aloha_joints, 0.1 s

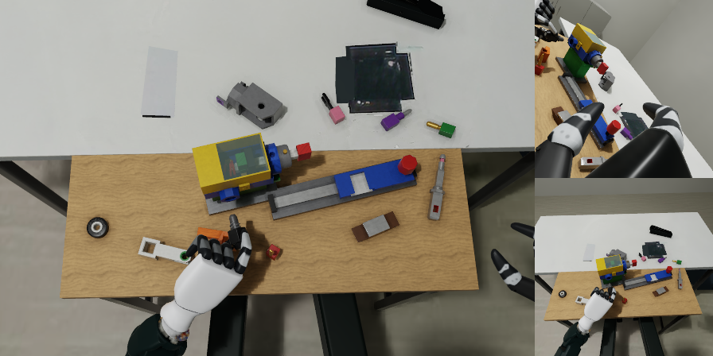R joints 14 -57 5 -20 -4 -16 -34, 335 -299 227, 56 83 -5, 67 -42 61, 39, tips 9 67 189, 25 125 187, 7 87 132, -14 98 127, -34 112 121. L joints 3 17 -22 -19 120 4 37, 358 88 106, 84 -45 -29, 7 -44 89, 30, tips 11 100 183, 1 137 195, 15 94 146, 37 102 140, 57 114 131. Camera 180 39 1017, 29 0 -96, 1 -100 0
[0.047, 0.303, -0.391, -0.331, 2.092, 0.068, 0.652, 0.30, 0.011, 0.100, 0.183, 0.001, 0.137, 0.195, 0.015, 0.094, 0.146, 0.037, 0.102, 0.140, 0.057, 0.114, 0.131, 0.248, -1.003, 0.080, -0.353, -0.073, -0.271, -0.599, 0.40, 0.009, 0.067, 0.189, 0.025, 0.125, 0.187, 0.007, 0.087, 0.132, -0.014, 0.098, 0.127, -0.034, 0.112, 0.121]

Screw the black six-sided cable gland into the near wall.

[0.028, 0.307, -0.387, -0.316, 2.083, 0.061, 0.663, 0.00, 0.011, 0.100, 0.183, 0.001, 0.137, 0.195, 0.015, 0.094, 0.146, 0.037, 0.102, 0.140, 0.057, 0.114, 0.131, 0.245, -1.001, 0.083, -0.351, -0.073, -0.275, -0.603, 0.46, 0.009, 0.068, 0.189, 0.024, 0.124, 0.187, 0.007, 0.087, 0.132, -0.014, 0.098, 0.127, -0.034, 0.112, 0.121]
